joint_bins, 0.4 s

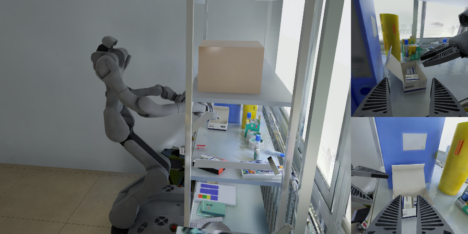R joints -46 -18 -40 -69 16 -20 47, 398 126 102, 30 84 -45, 94 -33 1, 37. L joints 105 17 -11 -120 -11 30 -27, 325 220 92, 86 -37 -34, -39 -92 1, 108. Base. Camera 306 -1879 828, -8 94 -34, 100 9 0

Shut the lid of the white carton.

106 101 144 89 135 114 123 78 126 127 129 134 129 122 128 233 128 128 128
